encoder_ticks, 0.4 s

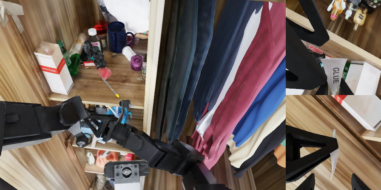R joints -43 6 53 -137 -85 -53 15, 314 119 443, 45 88 14, 65 -21 -73, 43. L joints -6 -170 13 139 24 -2 -19, 345 154 469, 78 -13 -61, -16 91 -39, 14. Camera -70 -10 983, 66 -6 -75, -6 -100 3
1560,2111,2656,491,1076,1447,2214,43,1983,111,2199,3635,2326,2028,1837,14

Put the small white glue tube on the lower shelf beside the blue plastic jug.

1553,2091,2667,525,1083,1458,2209,43,1983,111,2199,3635,2326,2028,1837,9
